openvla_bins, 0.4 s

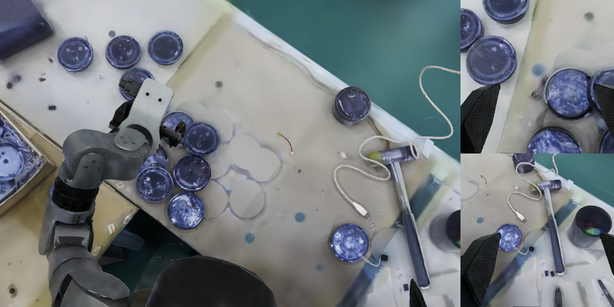R 292 178 764, -7 -68 73, 100 -5 4, 82. L -116 -68 936, 19 -41 89, 91 42 0, 77. Camera 973, 0 -21 -98

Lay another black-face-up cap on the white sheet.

128 128 128 128 128 128 255 158 165 124 135 120 127 241
